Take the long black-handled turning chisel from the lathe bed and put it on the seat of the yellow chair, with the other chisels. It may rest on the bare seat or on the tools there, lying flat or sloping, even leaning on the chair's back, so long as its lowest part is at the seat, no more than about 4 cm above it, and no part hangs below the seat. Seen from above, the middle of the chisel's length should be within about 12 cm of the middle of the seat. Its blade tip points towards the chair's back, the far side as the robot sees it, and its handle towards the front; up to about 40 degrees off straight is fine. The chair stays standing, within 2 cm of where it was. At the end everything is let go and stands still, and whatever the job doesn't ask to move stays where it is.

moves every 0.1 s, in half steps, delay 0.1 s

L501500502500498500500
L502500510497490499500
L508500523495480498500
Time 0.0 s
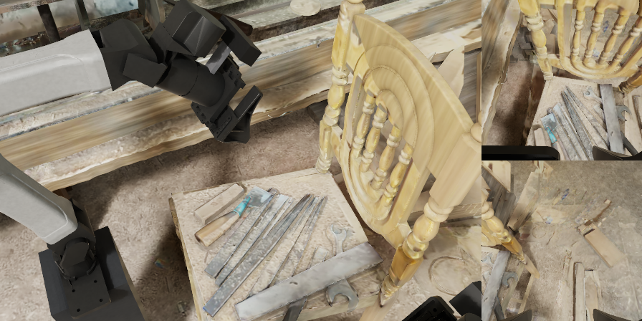C549 R557630280568564537548500412074 L502634385565568533545500411074

L512498538491468495500
L518502553489454494500
L519510570487442490500
L520514583486430487500
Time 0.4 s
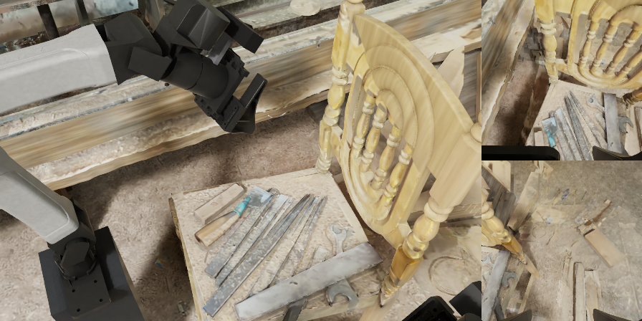C549 R557630280568564537548500412074 L504632390563567540556496417074

L521512593486420482500
L523506605486414478500
L523504614489408470500
L520504622491404465500
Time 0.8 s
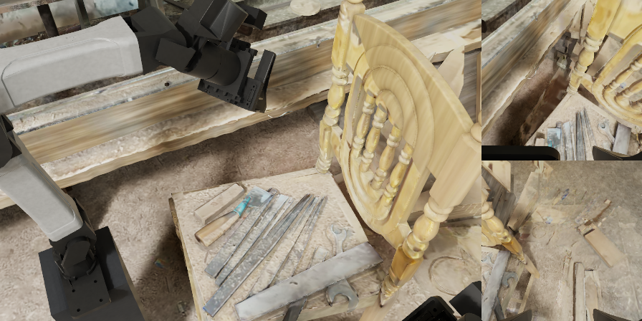C549 R557630280568564537548500412074 L507633403550566556581487443074

L514508624494400461500
L510506629497400458500
L506506630503400455500
L498506632508404453500
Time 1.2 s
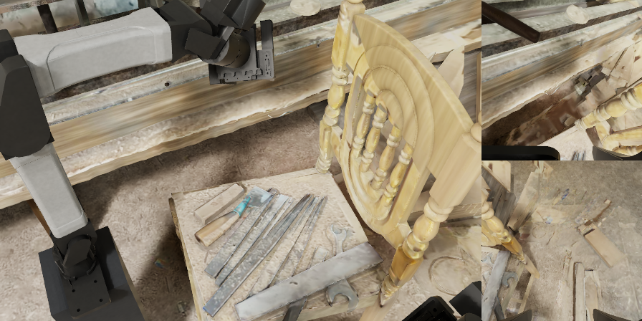C549 R557630280568564537548500412074 L510633421530561573595471486074

L492506628513406453500
L486506624516412452500
L482504616520416455500
L478504605522424456500
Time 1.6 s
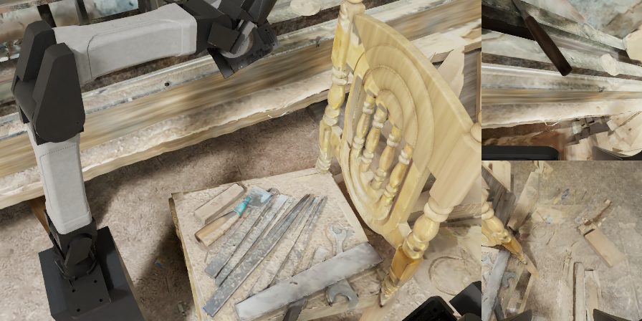C549 R557630280568564537548500412074 L510633439507553585584451524074

L476504595524432459500
L474506581522442465500
L477506569520450472500
L482508555517460478500
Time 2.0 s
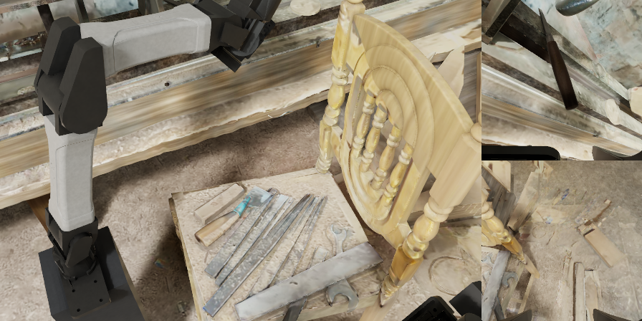C549 R557630280568564537548500412074 L507633452488544589563434541074

L486510539513472484500
L491514524507482491500
L492516517503488497500
L495520513502492499500
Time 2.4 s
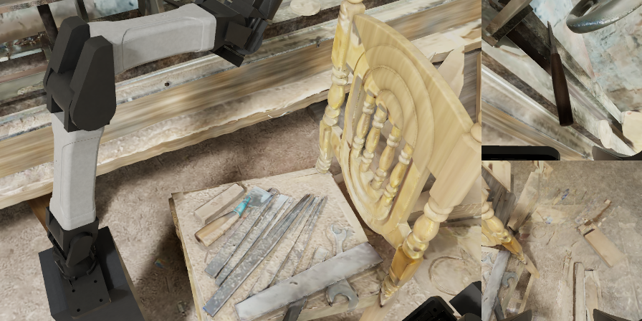C549 R557630280568564537548500412074 L506631457481540590551426543074

L497522512501494502500
L498524512499494503500
L498526510499494503500
L497524508
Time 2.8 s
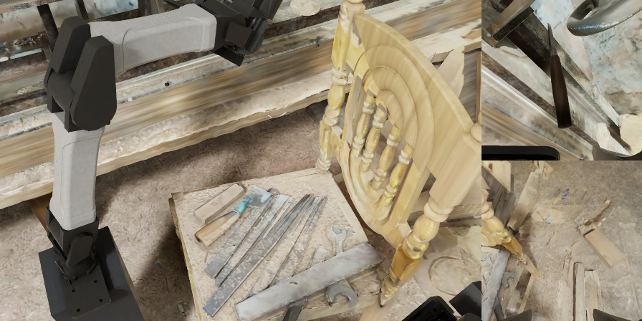C549 R557630280568564537548500412074 L506631457480539590550425543074

L497516503
L496506502
hold
hold
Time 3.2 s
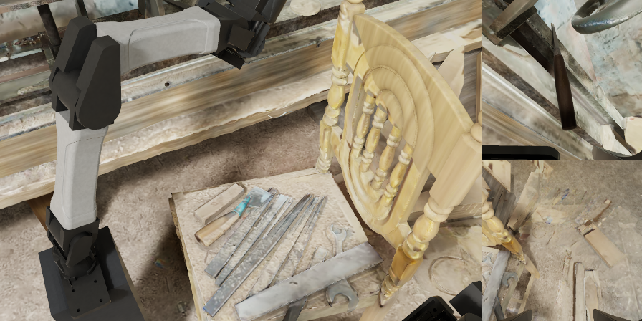C549 R557630280568564537548500412074 L505634458478539589550425545074

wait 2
L500508520502494499500
L499512539504486498500
L498516566507478497492
L495516579509472496492
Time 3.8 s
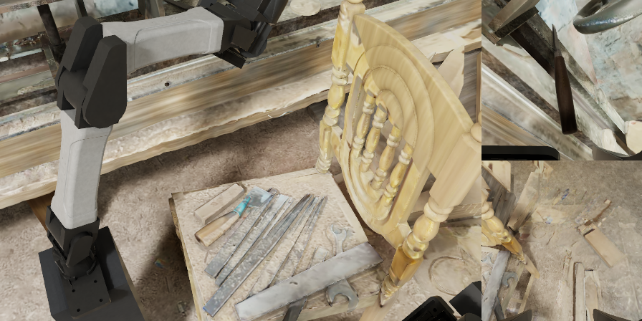C549 R557630280568564537548500412074 L506636464473537589546424546068

L488516573507476497493
L485516565506480498500
L482518555503488501491
L485518552503494501500
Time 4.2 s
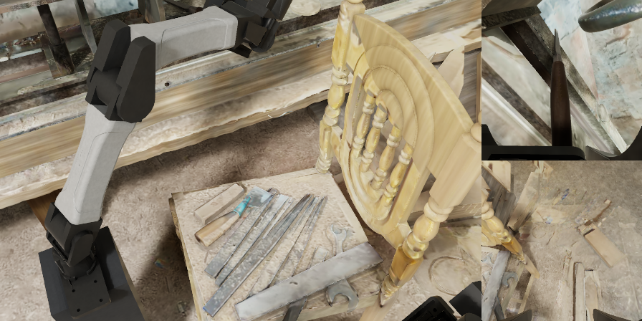C549 R557630280568564537548500412074 L505639475465535587540422548058

L490516541501498502494
L495510535
L505498522502502499492
L511490511
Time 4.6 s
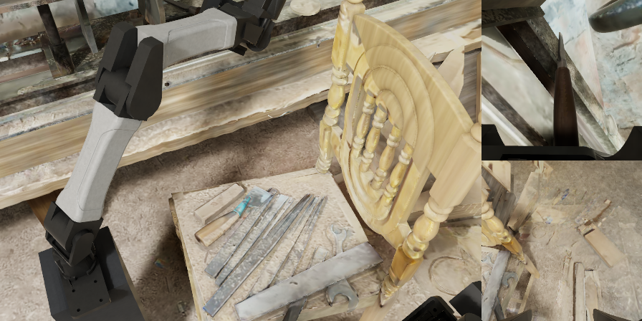C549 R557630280568564537548500412074 L501644481461534585539422549051

L513488505
L512484508502504495500
L511488506502504495500
L511488506503504497500
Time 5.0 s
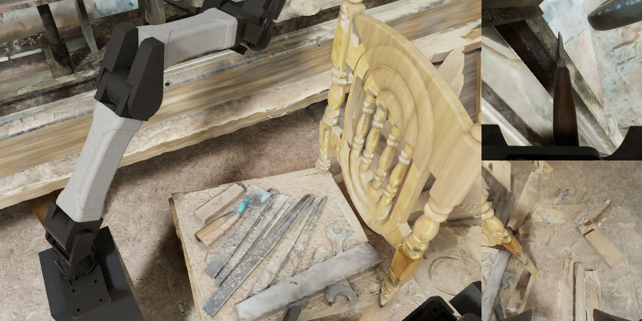C549 R557630280568564537548500412074 L501644482461534585540423549047

L509490505
L508492503503502497495
L506492504503502497495
L506492504
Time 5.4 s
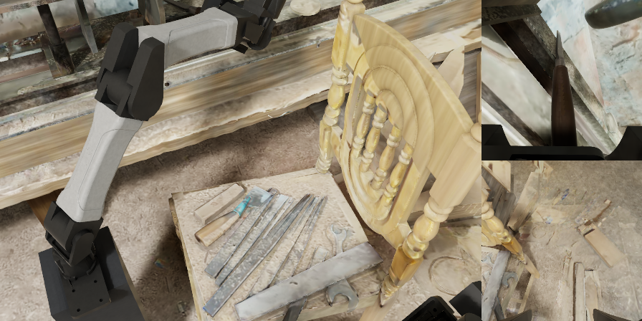C549 R557630280568564537548500412074 L502644482462535586541423549042

L504490505
L501496502
hold
L497508497
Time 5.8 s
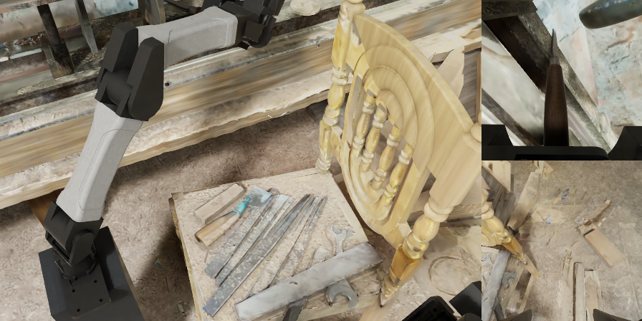C549 R557630280568564537548500412074 L503641483463533587539420547042

L496510495496500502460
L496508495496500502460
L494508496497500503472
L491502495499498503475
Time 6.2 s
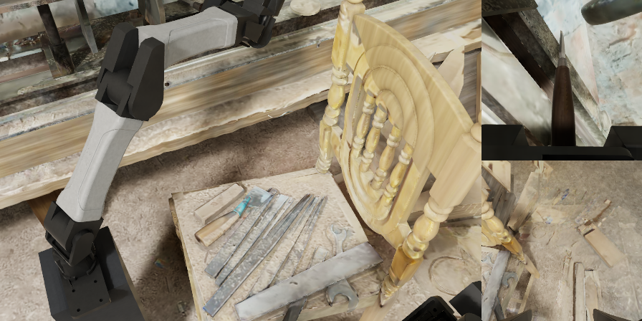C549 R557630280568564537548500412074 L504642483464534587539421547027

L492500497499496503475
L492498497499496503475
L493478488
L491458480
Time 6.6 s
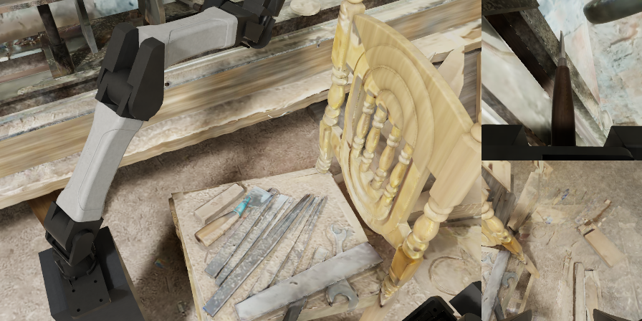C549 R557630280568564537548500412074 L503643483464535587538421548026

L490446461
L488432446
L490430446
L494430450506500499490
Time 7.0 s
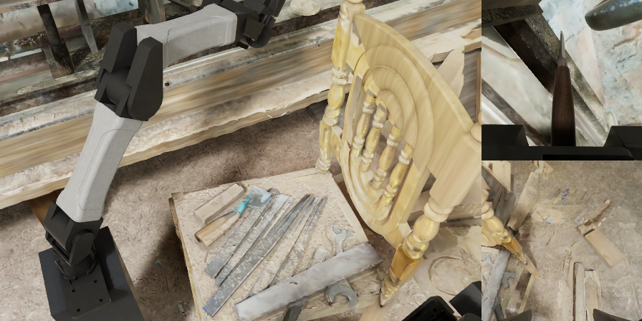C549 R557630280568564537548500412074 L502642478462538584541425552026

L495428463511498495490
L492430471513498494490
L491434478513496494490
L490436482513496494490
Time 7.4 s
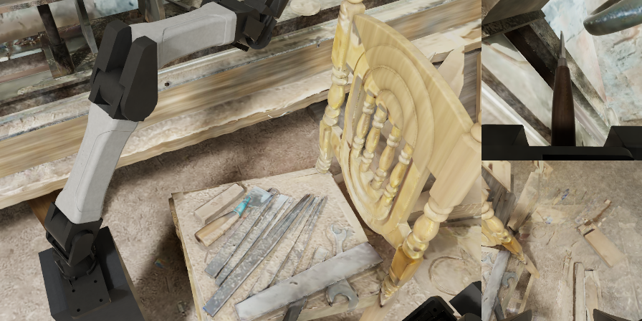C549 R557630280568564537548500412074 L502641475463538585542426552026

L494434487512496493490
L496434486512498493490
L497434488512498493490
L498432490514498492490
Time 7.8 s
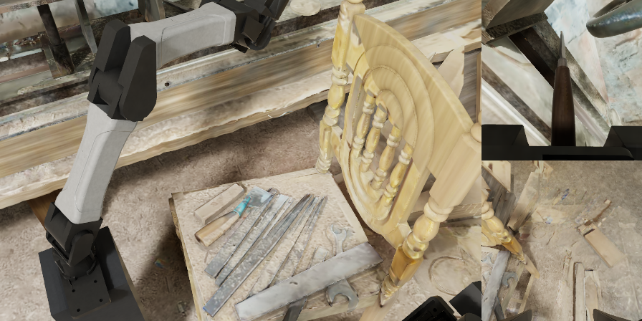C549 R557630280568564537548500412074 L501641474462538584542426553026

L498436490514498492490
L498450494511498495490
L500474500507498497490
L502500506
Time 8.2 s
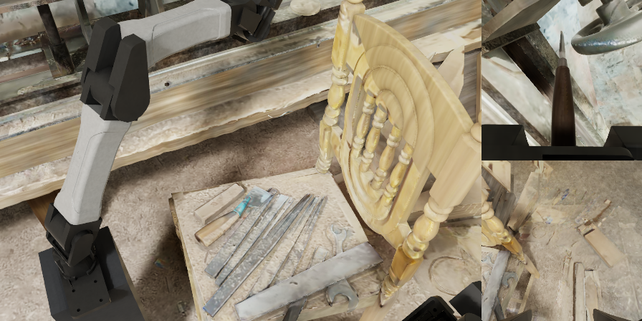C549 R557630280568564537548500412074 L500631472462534586539422548026

L505512507
L507512506
L507512506
L504514505
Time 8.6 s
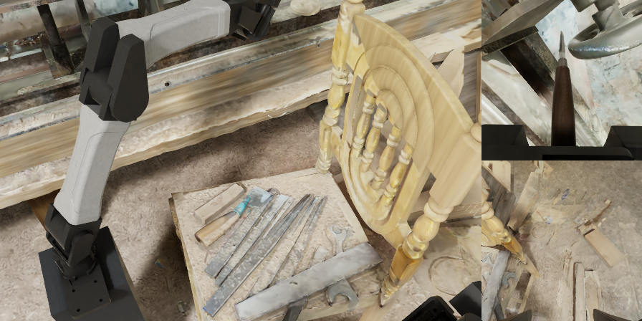C549 R557630280568564537548500412074 L500631472462533586539421548026

L504514505
L503514503
L503516503
L503516503
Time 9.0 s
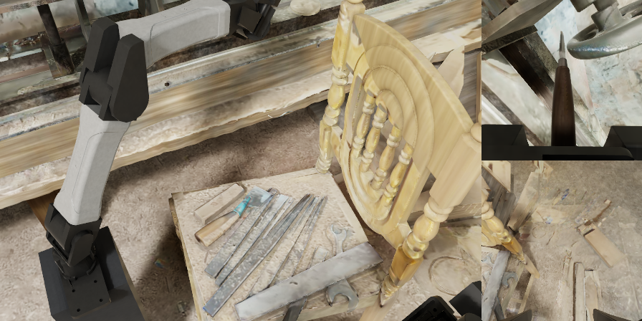C549 R557630280568564537548500412074 L501630473462533586538420547026

L503514503
L503512501
L500506500
hold
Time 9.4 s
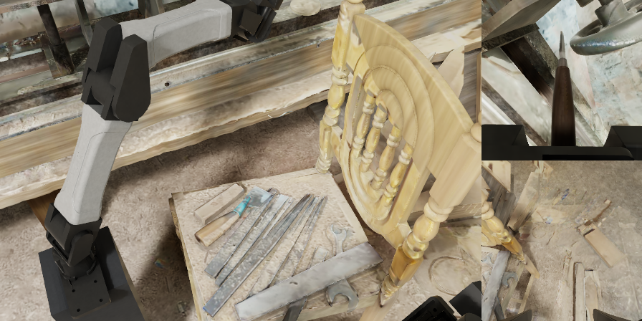C549 R557630280568564537548500412074 L501632473462534586539421548026

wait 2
L496498480496510502490
L494498461493518505490
L489496433489530509490
L490472415491538508490
